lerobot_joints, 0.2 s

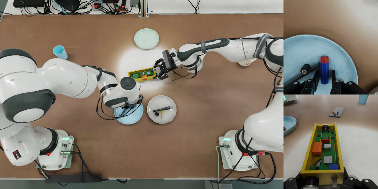R joints -21 68 57 -116 25 166 -115, 455 -48 20, -16 83 -54, 98 20 0, 71. L joints -57 22 -7 -137 6 159 -93, 220 87 16, 0 0 -100, 42 -91 0, 29. Camera -91 17 1055, 35 1 -94, 0 -100 -1
{"right_j1.pos": -21.3, "right_j2.pos": 67.8, "right_j3.pos": 57.0, "right_j4.pos": -115.8, "right_j5.pos": 24.8, "right_j6.pos": 166.3, "right_j7.pos": -115.3, "right_grip.pos": 80, "left_j1.pos": -57.0, "left_j2.pos": 22.4, "left_j3.pos": -6.6, "left_j4.pos": -137.3, "left_j5.pos": 5.8, "left_j6.pos": 158.9, "left_j7.pos": -93.2, "left_grip.pos": 33}

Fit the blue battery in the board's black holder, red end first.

{"right_j1.pos": -20.9, "right_j2.pos": 69.1, "right_j3.pos": 56.3, "right_j4.pos": -115.0, "right_j5.pos": 24.6, "right_j6.pos": 166.5, "right_j7.pos": -115.9, "right_grip.pos": 34, "left_j1.pos": -57.1, "left_j2.pos": 21.8, "left_j3.pos": -6.6, "left_j4.pos": -137.7, "left_j5.pos": 5.8, "left_j6.pos": 158.7, "left_j7.pos": -93.2, "left_grip.pos": 33}
